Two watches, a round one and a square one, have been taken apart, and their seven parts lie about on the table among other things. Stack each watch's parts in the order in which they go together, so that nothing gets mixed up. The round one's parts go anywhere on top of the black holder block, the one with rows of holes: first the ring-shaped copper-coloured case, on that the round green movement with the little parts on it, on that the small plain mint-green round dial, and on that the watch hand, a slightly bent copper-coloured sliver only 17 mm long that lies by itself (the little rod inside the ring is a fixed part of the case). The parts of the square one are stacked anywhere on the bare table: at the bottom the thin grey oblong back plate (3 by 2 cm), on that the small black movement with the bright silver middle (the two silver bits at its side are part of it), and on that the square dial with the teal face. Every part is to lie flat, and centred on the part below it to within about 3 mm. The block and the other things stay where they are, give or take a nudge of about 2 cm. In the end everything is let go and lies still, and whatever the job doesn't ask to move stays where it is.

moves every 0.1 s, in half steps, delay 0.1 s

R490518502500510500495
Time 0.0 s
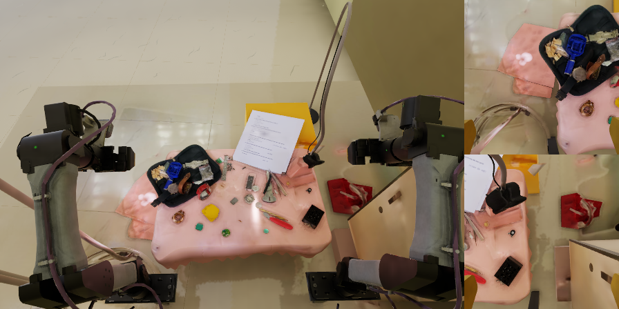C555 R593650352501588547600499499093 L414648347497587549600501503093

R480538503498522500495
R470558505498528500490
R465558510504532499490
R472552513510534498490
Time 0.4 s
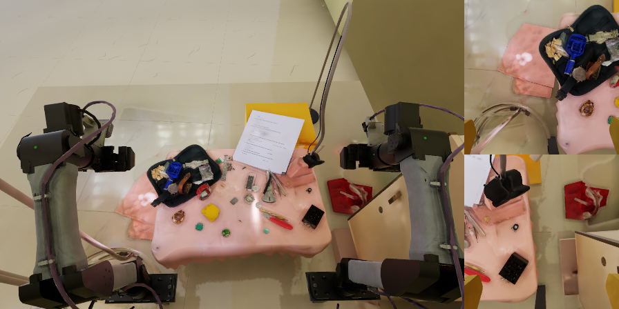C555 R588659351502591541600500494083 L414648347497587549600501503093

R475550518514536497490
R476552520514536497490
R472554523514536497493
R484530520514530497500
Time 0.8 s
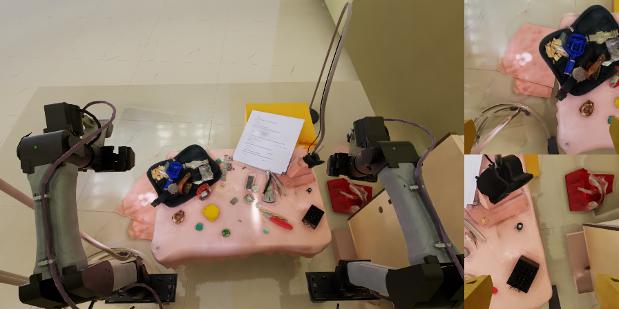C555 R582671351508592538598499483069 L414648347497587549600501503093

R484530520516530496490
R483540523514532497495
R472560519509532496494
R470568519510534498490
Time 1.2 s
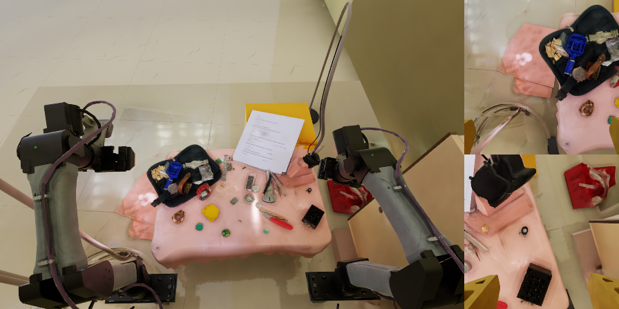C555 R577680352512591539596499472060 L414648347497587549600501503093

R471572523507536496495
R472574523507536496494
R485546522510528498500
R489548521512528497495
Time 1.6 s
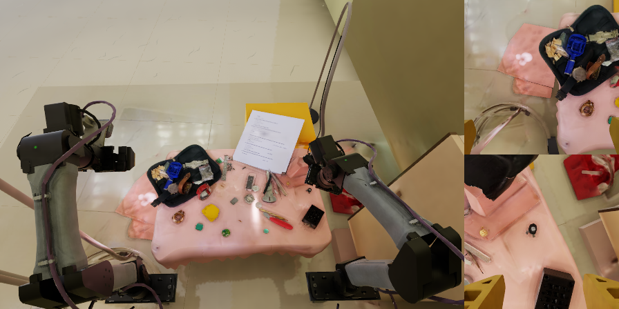C555 R570692353517592536592498461051 L414648347497587549600501503093

R487554522511530495491
R480570519507530494495
R486574518503532495490
R496560519507534496492
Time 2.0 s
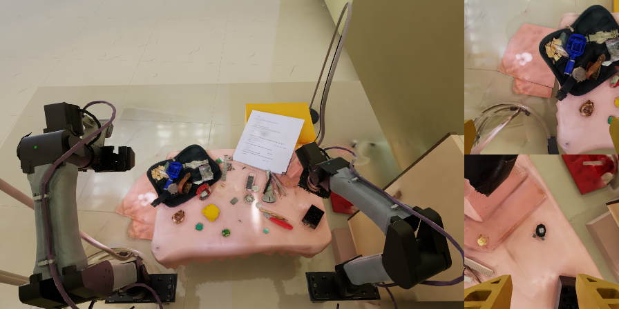C555 R567702355521592534587498451041 L414648347497587549600501503093

R503546520509532496494
R503528514507522496500
R506524509505522495500
R508524506504524493500
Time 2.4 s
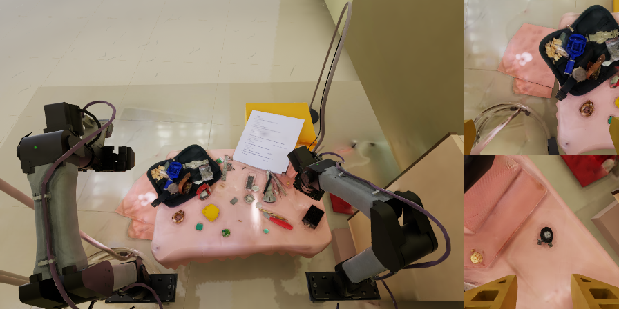C555 R565710357524592532581500441034 L414648347497587549600501503093

R509526504502524491500
R509520504502520491500
R510514506503522493500
R510512508503526493500
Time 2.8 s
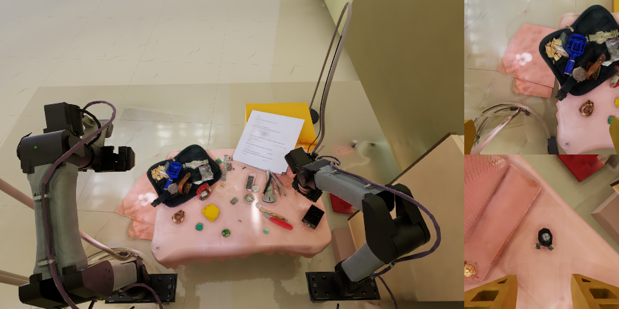C555 R566714358527592529575499433034 L414648347497587549600501503093

R510510508503526493500
R509506510503530493500
R510502508503534493500
R510498508502528491500
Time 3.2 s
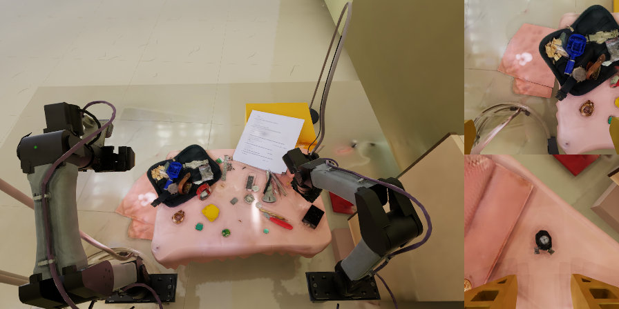C555 R565717359529592526566500425034 L414648347497587549600501503093

R514496497500518490500
R516494490497510488500
R516494488495506487500
R516494488495504487500
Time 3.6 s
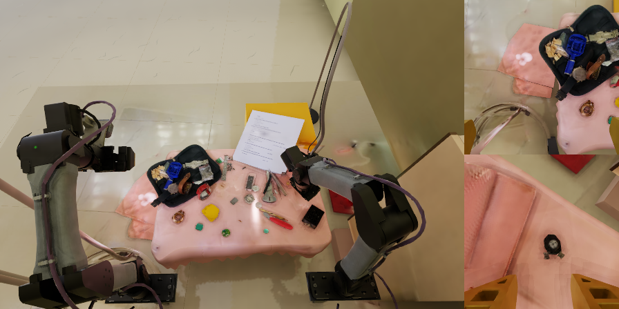C555 R565717360529592526560503420034 L414648347497587549600501503093

R516494488495504487500
R512496489493502489500
R508498490494500491500
R506500492497500495500
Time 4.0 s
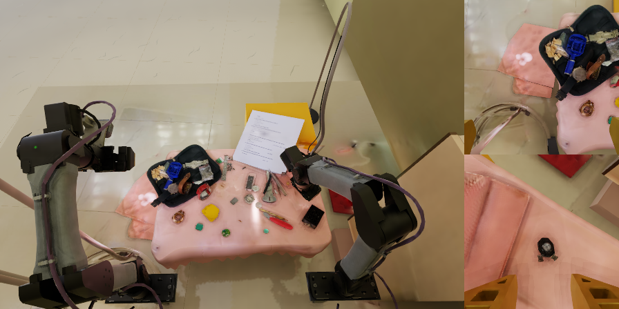C555 R566717360533591524559500419034 L414648347497587549600501503093

R503500495
hold
hold
hold
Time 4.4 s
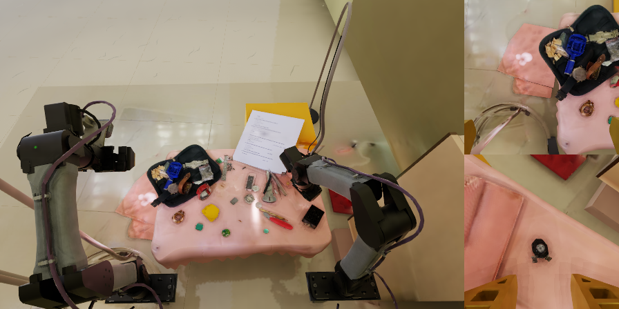C555 R567716359535591523558498419034 L414648347497587549600501503093

hold
R503506503
R505512505
R510518508
R513524511
R513528513
R516528515
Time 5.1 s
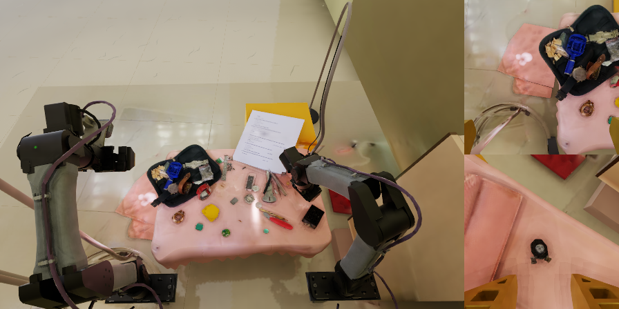C555 R567718359536591522559497419034 L414648347497587549600501503093

R515524513
R513522513
R511522514
R513524511
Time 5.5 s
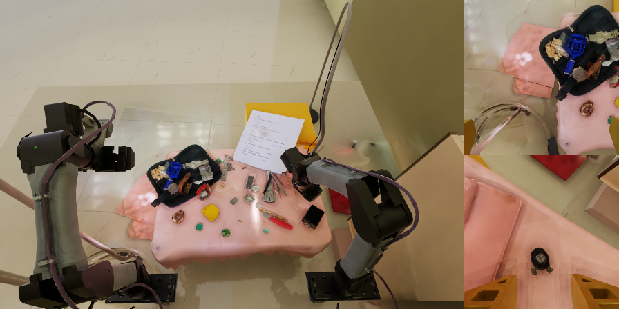C555 R568720360536591522559497419034 L414648347497587549600501503093

R512524509
R510520508
R510518508
R508516508
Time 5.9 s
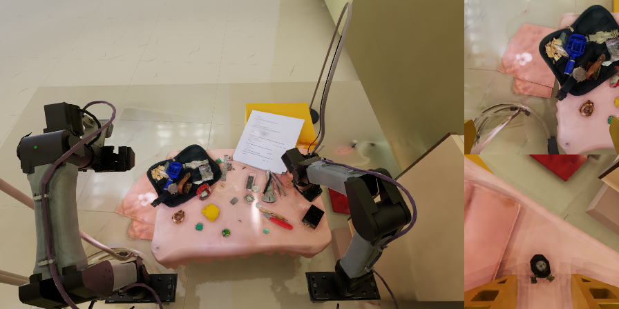C555 R569721361536591523559497419034 L414648347497587549600501503093

R510518508
R510516506
R510514506
R507512504
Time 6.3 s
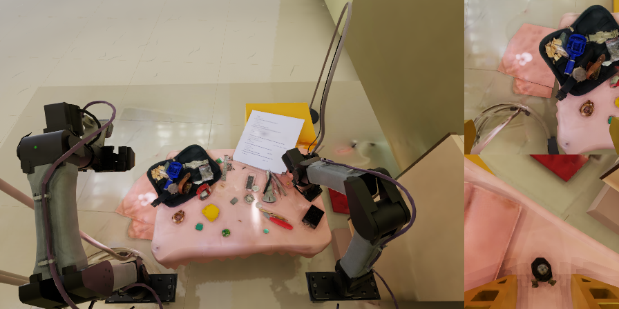C555 R569722361536590523559497419034 L414648347497587549600501503093

R507512504
R505510503501500504495
R501506504501500504495
R497504503501498504490
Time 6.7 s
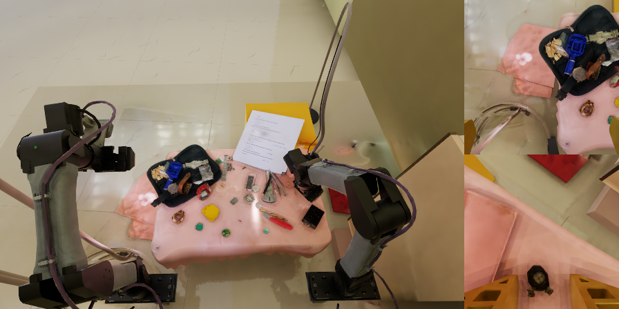C555 R571723361536590523559498419031 L414648347497587549600501503093

R496504501499498502490
R498504499499500502490
R497502497497500503490
R499502494496500501491
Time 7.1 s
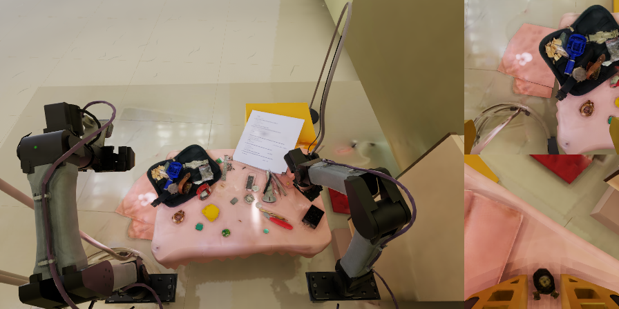C555 R570723362535590525559499419017 L414648347497587549600501503093

R499502494496500501493
R499502494496500501493
R499502494496500501495
R499502494496500501505
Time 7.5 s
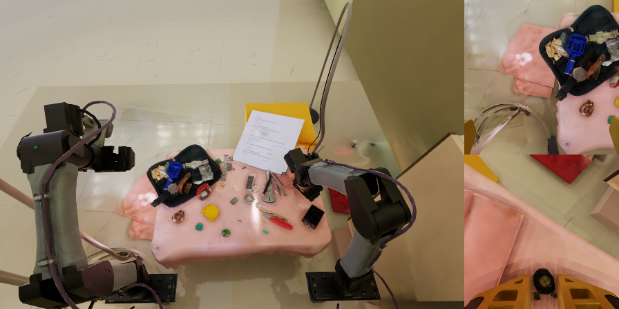C555 R570723362535590525559499419014 L414648347497587549600501503093

R499502494
R499502494
R499502494
R499502494
R499502494
R499502494
R499502494
R499502496
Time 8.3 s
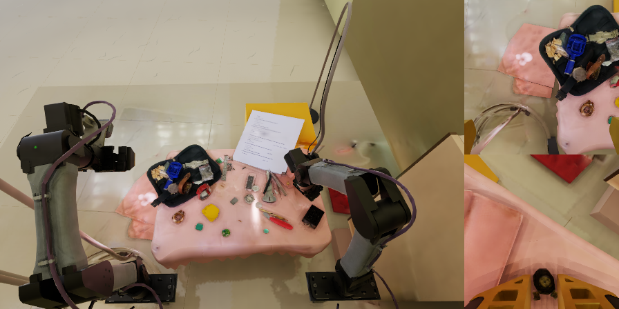C555 R570723362535590524559499419014 L414648347497587549600501503093

R499502496
R499502496
R499502496
R499502496
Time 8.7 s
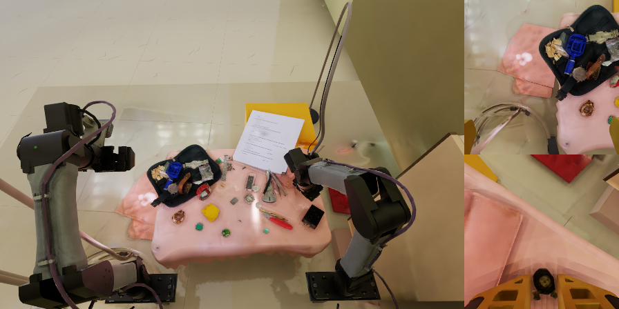C555 R570723362535591524559499419014 L414648347497587549600501503093

R501502496
R494482493 L509516496496502501495
R489462488500496500500 L519532492492504500495
R471446482500492500500 L531556484490504500492
R453428484506488499500 L542564478492504502495
R445420494512488499500 L540552476
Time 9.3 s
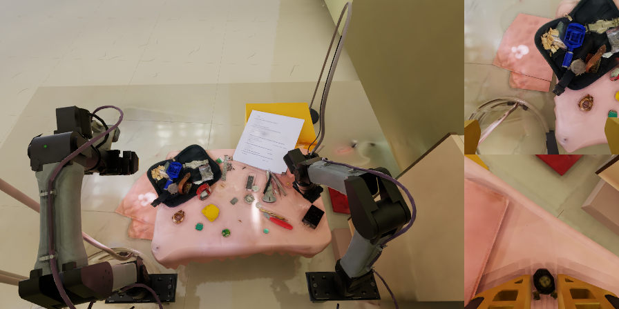C555 R569723358534592518561492421014 L417656346499591542600500501085

R432420506519488502500 L536542479505500503495
R428430507521490501500 L535544484505498503495
R418438503521490501500 L539554483502500501500
R412446502521490501500 L539558483500498502495
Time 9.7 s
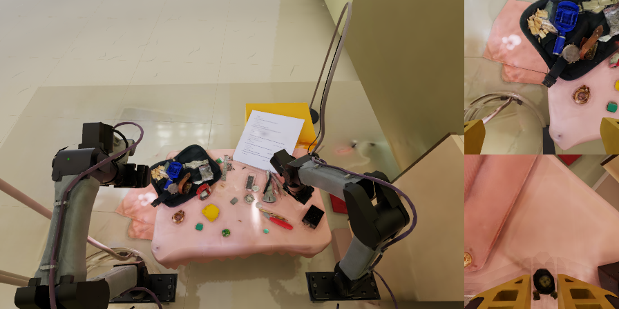C555 R558717355532593519568491428014 L424666342500592539600501498080

R411454506519492502500 L537558483500498502495
R411464506519494502500 L537554483502498501500
R441474510516498500500 L524532490504496501500
R442478507516498498500 L524534490504496501495
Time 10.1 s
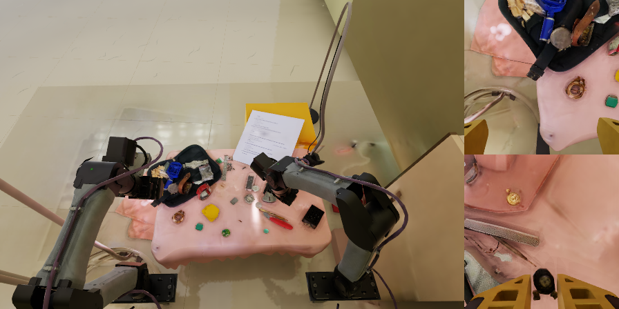C555 R543713352529593524574494433014 L431678339500594535600502495075

R434476509516496500500 L526540490504496501495
R414476508516492500500 L535558482500498500500
R435476511517494502500 L523538486
R436476509516494500500 L522536491504496499495
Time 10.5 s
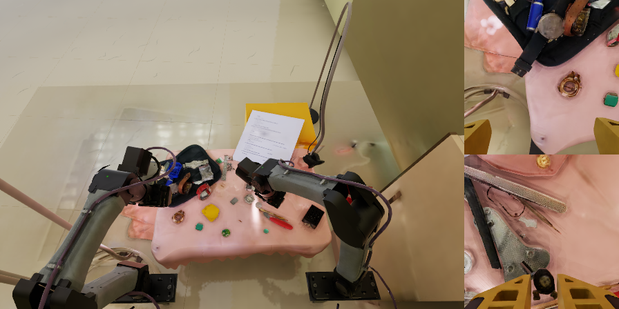C555 R532713350528593525577494437014 L436686337500595532600502494070

R432476508516494500500 L525542492504498501495
R409476507517490502500 L534560486500500502500
R430478508517492502500 L524542490
R436478509515494503500 L521540495502496500495
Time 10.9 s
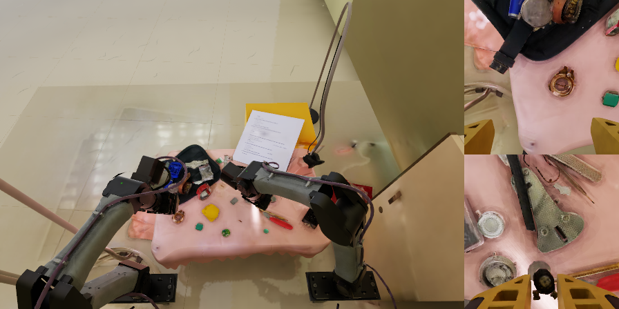C555 R521713349526593527581494441014 L441695334501595530600502492066

R432480508515494501500 L522546497500496500495
R414480508515490503500 L524562490496500501500
R433482505515492503500 L517546492
R447486508515490501500 L510540498497498503500
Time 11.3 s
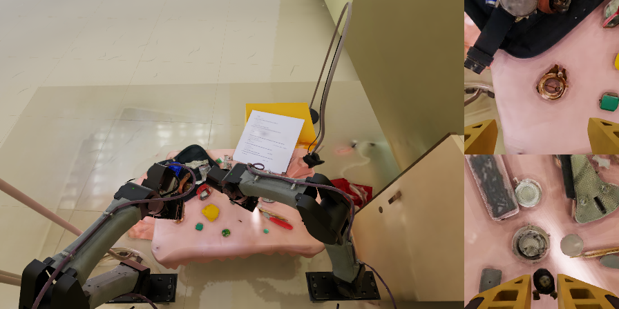C555 R512714348525593528583494445014 L444701333501596529600501492061

R455488517515490501500 L507536503497500503500
R447490521515488503500 L506542499495500503500
R452496522515484503500 L505540495492502502500
R460496524515484503500 L505532495492504502500
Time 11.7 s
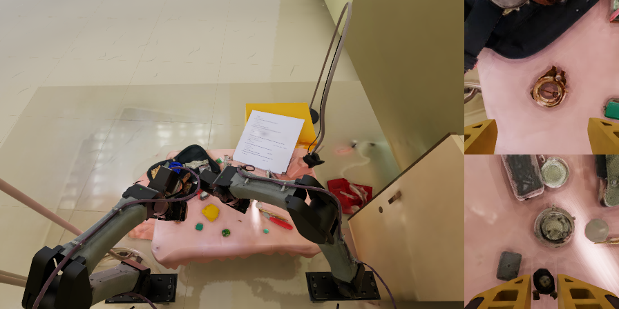C555 R505716347524593529586494449014 L445708334501596526600502492061

R465496527515484505500 L507528494494504501500
R466490529518486506500 L506522492494504501500
R462488530519484510500 L506522488492506500500
R462490530519482512500 L507522488490506500500
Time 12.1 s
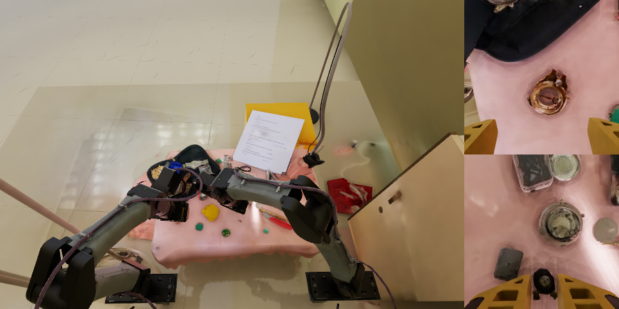C555 R504718347525592529588490454014 L446711334500597525600502491061

R464492529519482512500 L507522488488506501500
R467496526519478510500 L507520486486508501500
R469498524517476510500 L509518486486510501500
R469492524519480510500 L509510488489508498500
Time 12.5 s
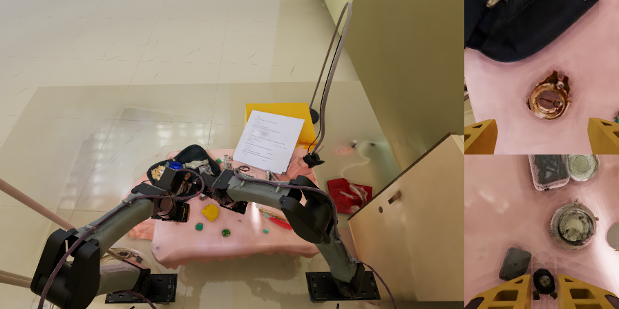C555 R503720348523593530591490461014 L446714334499598521600503491061

R469482524519486512500 L510504489491508498500
R467474526520492514500 L510498491495506497500
R469474524520494514500 L511498493495506497500
R471472523519494512500 L509498494495506497500
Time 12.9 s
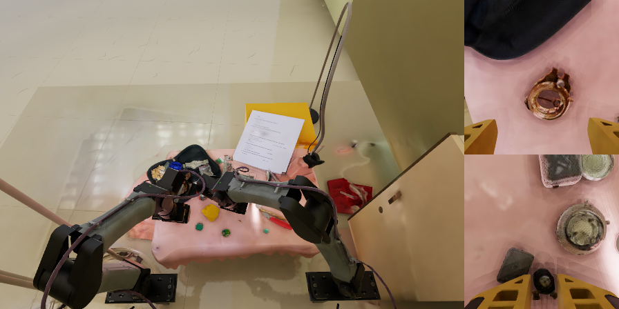C555 R503722348521593531593490465014 L446715334499598519599504490061

R472472523519496512500 L509498494495506497500
R476472520517496512500 L509498494496506499500
R482474521517498510500 L507496494
R488474517514500507500 L503496497
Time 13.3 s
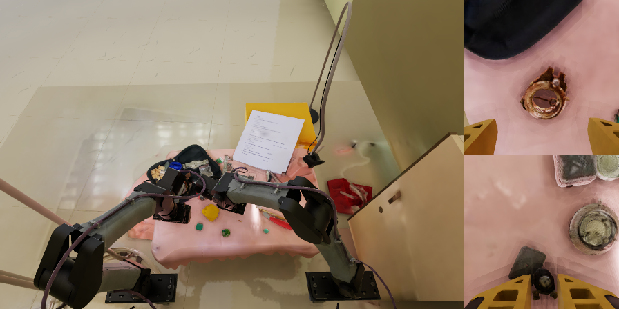C555 R500722349518592534594494467014 L447716334500598518599502488061

R491476514512500506500
R496486507507500503500 L497500495
R497494503 L497500495
L497500497
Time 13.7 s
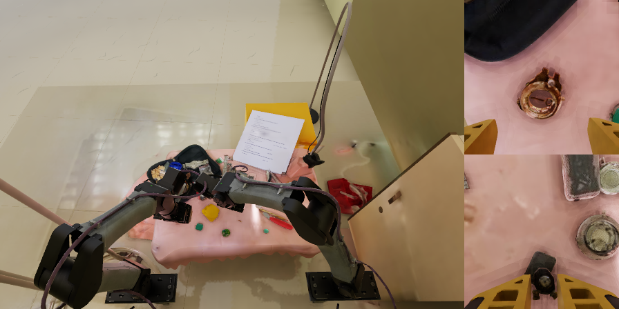C555 R499719351515591539594498467014 L448715334501598518599502486061

hold
hold
hold
R500506500 L499506502
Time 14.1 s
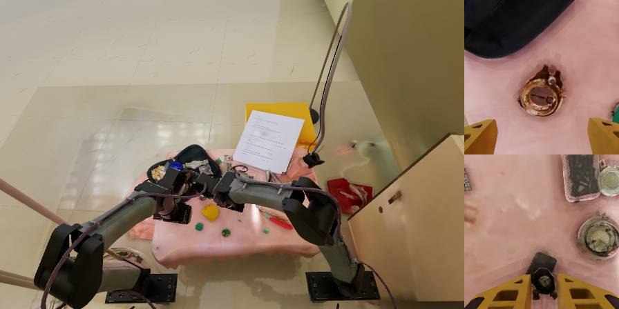C555 R499719351515591540594499467014 L448715333500598517599502486061

R500510502 L499512502
R499514504 L497518505
R499520506 L497524505
R500522508 L495528505
R502526508 L495532505
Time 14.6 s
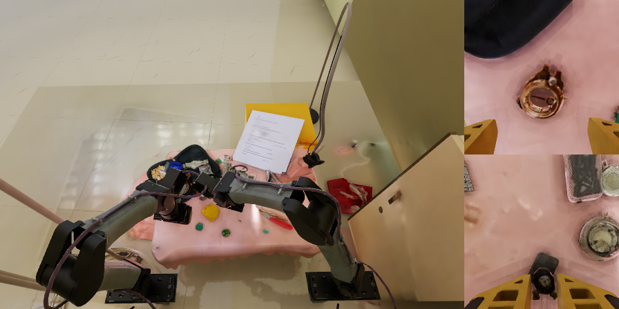C555 R498719351514590540595499467014 L448716333500599516599503486061

R504526507 L494528501
R506528507495502497500 L494528501
R508530506495502495500 L494526501
R510530506495502495500 L494528499
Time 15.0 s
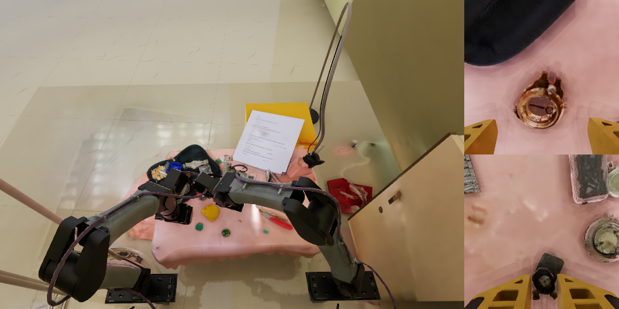C555 R498718352513590541595501468014 L448719334500599517599503485061

R507532504495502495500 L491528498
R507532504495500495500 L492526500
R507532504495502495500 L492524500
R509532504495502495500 L491522498
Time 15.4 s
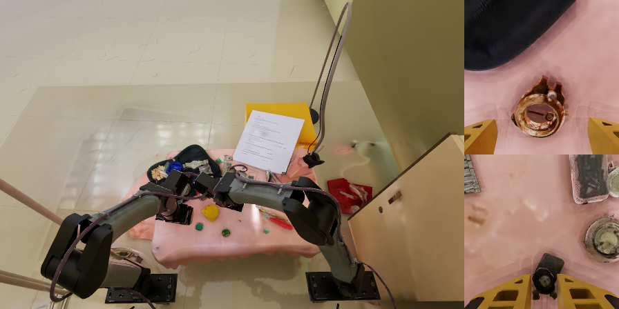C555 R498718352513590541595501468014 L448721334500599517599503485061

R509532504495502495500 L491520498
R507530503495500495500 L491518496
R506524501495500495500 L491518496
R504512501 L490518494500496500495
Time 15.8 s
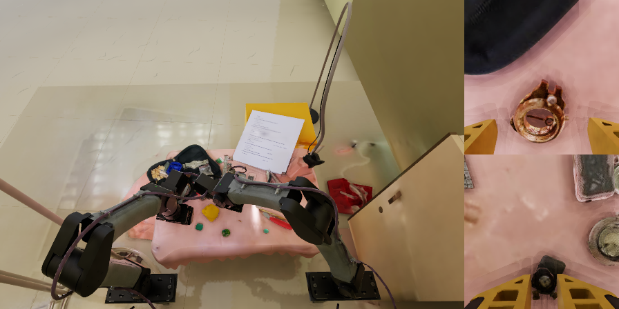C555 R498721352515590540595499468014 L448721335500599517599503485061

R502502501 L490518494500496500495
L493512496500498500490
L498506500502498500490
L501502504501498498490
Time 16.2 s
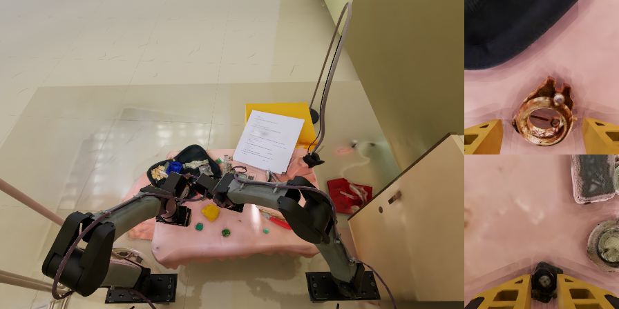C555 R499723352516591539595497468014 L447723334500599517599503486051

L500500502502500500490
L500500500500500500490
L500500498500500500490
L499500496498500500490
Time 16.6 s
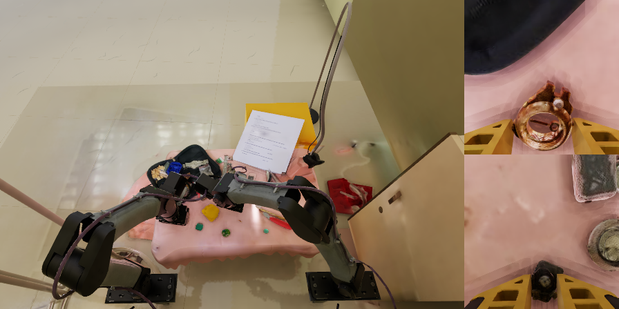C555 R499723352516591539595498468014 L447723335500598518599502486036

L499500496498500500490
L499500496498500500490
L499500496498500500495
L500500498498500500495
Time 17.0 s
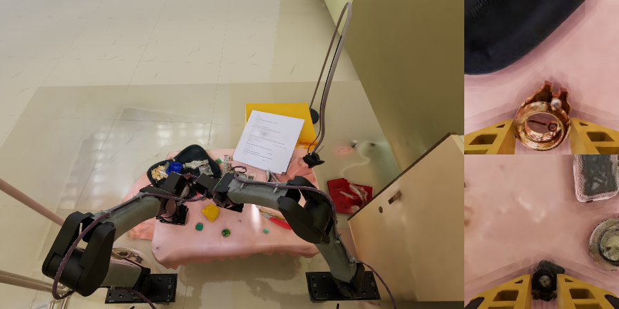C555 R498723352515591539595498468014 L447723335500598518599502486034

L500500498500500500495
L500500498500500500505
hold
hold
hold
R504500499
R504498499
R504498499
R506498499
R504498499
R504498499
R504498499
R504498499
R504498499
R504498499
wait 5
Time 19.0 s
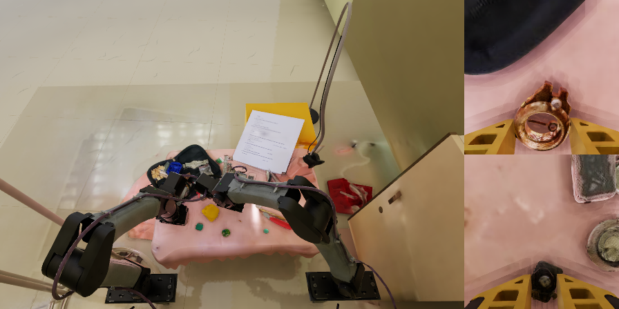C555 R499723352516591539595497468014 L447723335500598518599502486034

R500496500
R500496500
R498496500
R498496500
R498496500
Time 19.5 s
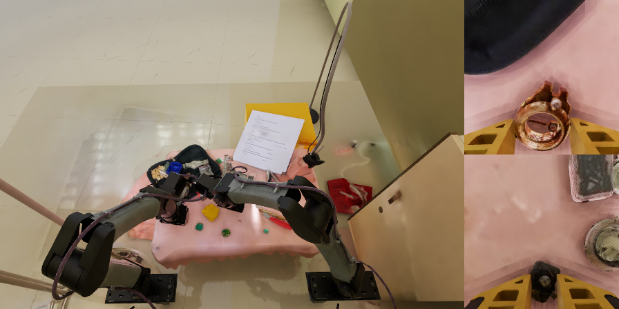C555 R499723352516591538595497468014 L447723334500598518599502486034

R498496500
R496496501
R496496499
R496498499
R496496499
R494496499
R491496498
R492496500
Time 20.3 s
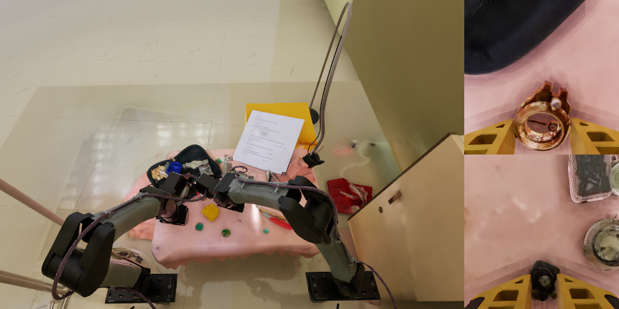C555 R499722352516591538595497468014 L447723334500598518599502486034

R492496500
R490496500
R490496500
R490496500
R492496502
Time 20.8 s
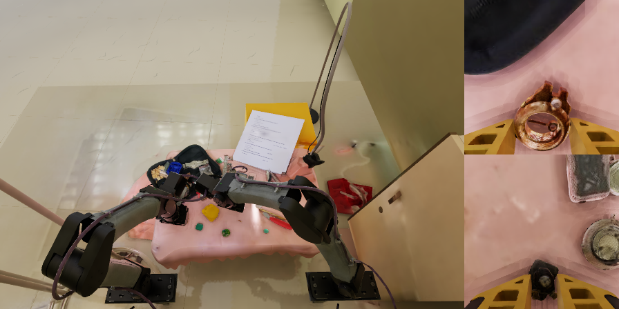C555 R499722352516591538595497468014 L447723334500598518599502486034

R497500503
R500502500
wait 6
R500504500
R500504500
R500506500
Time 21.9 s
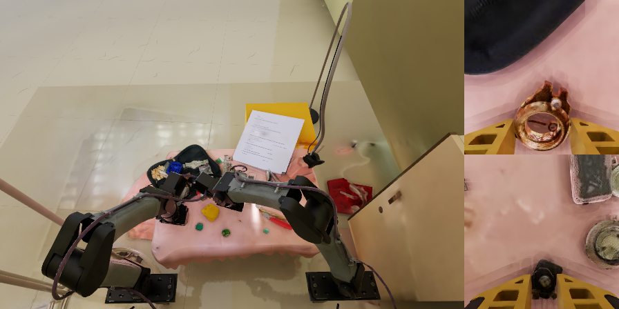C555 R499721352515591539595498468014 L447723334500598518599502486034

R500506500
R500506500
R500508500
R500508500
R500508500
R500508500
R500508500
R500508500
R500508500
R500508500
R500506500
R500506500
R500506500
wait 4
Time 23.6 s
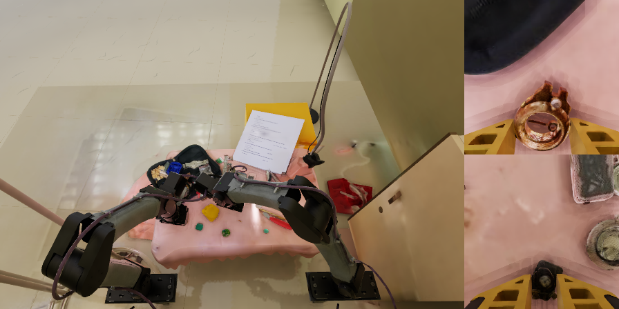C555 R499722352516591539595497468014 L447723334500598518599502486034

hold
hold
hold
hold
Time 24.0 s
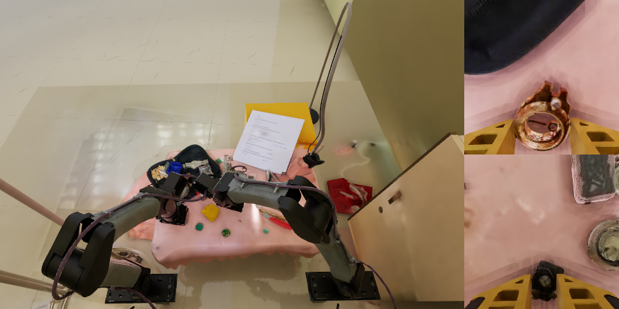C555 R499722352515591539595498468014 L447723334500598518599502486034

hold
hold
R500500500500500500522
R500500500500500500522
R500500500500500500514
